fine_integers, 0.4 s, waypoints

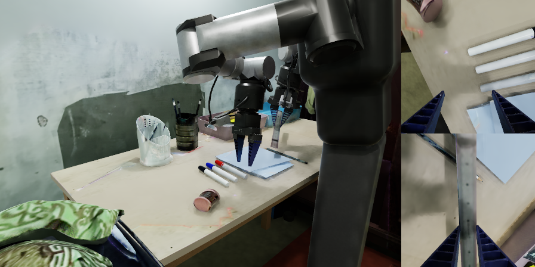R 258 -224 91, 13 8 -99, 92 37 15, 25. L 209 142 72, -6 30 -95, 81 -55 -22, 74. Camera -187 873 435, 58 -75 -32, -80 -60 -1
25773,-22407,9098,17171,25465,2169,2503,20860,14162,7166,-25272,-12991,-1266,7418

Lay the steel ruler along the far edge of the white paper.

36865,-14034,7386,22121,20492,4165,0,21282,24471,7667,-20790,-17398,-3517,7437
